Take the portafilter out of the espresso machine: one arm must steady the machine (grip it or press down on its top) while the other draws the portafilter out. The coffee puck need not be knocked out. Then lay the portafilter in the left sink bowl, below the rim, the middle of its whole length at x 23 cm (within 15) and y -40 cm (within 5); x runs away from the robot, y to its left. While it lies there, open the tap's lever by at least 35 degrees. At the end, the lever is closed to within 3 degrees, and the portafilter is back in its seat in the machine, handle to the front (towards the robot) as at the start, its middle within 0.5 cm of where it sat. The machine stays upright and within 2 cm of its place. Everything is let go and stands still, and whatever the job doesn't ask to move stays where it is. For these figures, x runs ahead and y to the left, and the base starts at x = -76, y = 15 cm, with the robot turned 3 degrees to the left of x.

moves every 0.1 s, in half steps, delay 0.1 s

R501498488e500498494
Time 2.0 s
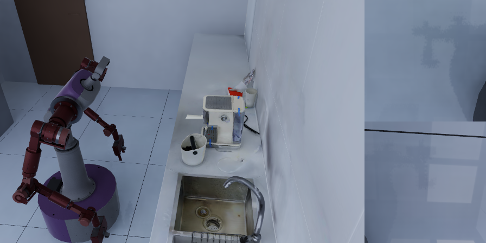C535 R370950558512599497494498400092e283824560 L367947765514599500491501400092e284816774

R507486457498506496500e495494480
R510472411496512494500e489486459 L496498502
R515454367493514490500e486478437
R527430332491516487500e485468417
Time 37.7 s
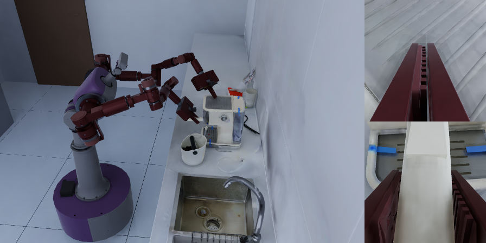C535 R520797675569572488482500402025e457712598 L545754678549562439422500438000e446754773

L500506502
L500506500
L500508502
L500506502
L500506502
R509508491 L498506502
R518512484 L500506500
R513502485 L500508502
R509492491500498502490 L498506502
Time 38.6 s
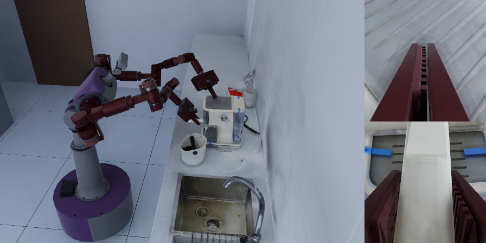C535 R522797672569572488483500402025e458712597 L545754678549562439422501438000e446754773

R504486496499498494490 L500506500
R502484498497500484490 L500508502
R502486498494500473490 L500506502
R502490500493500469490e497510528 L500506500
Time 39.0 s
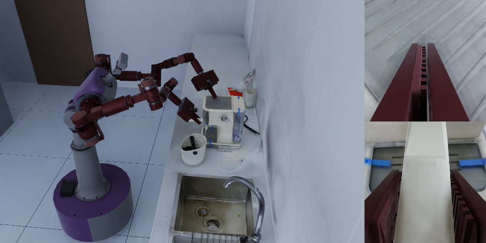C535 R522794672578561486483500402025e457711599 L545754678549562439422500438000e446754773

R504490500493500467490e499520530 L498506500
R502492502493500467490 L500506502
R500492500491500467490 L500506502
R500490500491498467490 L500506502
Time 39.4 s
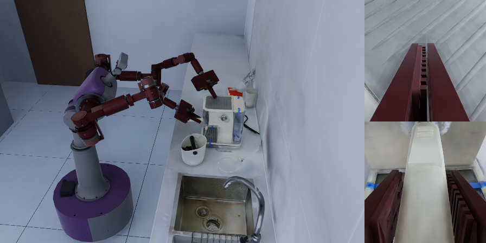C535 R523792672591539484482500402025e456715606 L545754678549562439422500438000e446754773

R500490502494498473490e504536518 L500508502
R500490502496500480490e509542507 L500508502
R502488500497500488490 L500506500
R500486500 L498506500
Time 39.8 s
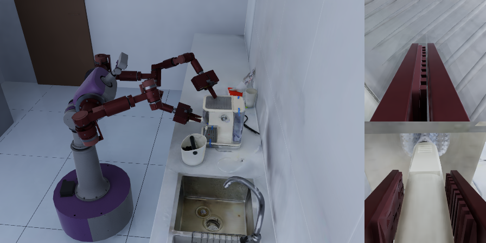C535 R523790671595527483483499402025e457719609 L545754678549562439422500438000e446754773

R502488500 L498506502
Re507514495 L500508502
Re507516495 L500508500
L500506502
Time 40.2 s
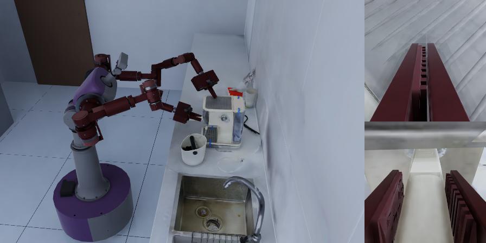C535 R523788672595526483482500402025e457719608 L545754678549562439422501438000e446754773

L500506502
L500506500
L500506500
L500508502
R500494498498500496490 L500508502
R498488498 L500506502
R498484500 L498506500
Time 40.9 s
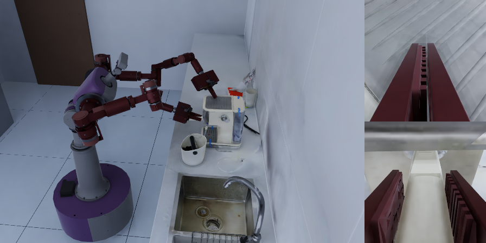C535 R523787672595524483483499401025e457720608 L545754678549562439422500438000e446754773

R500484498500500498490e509516485 L500508502
R500490498e509522487 L500506502
L498506500
R500510498502502502490 L500508502
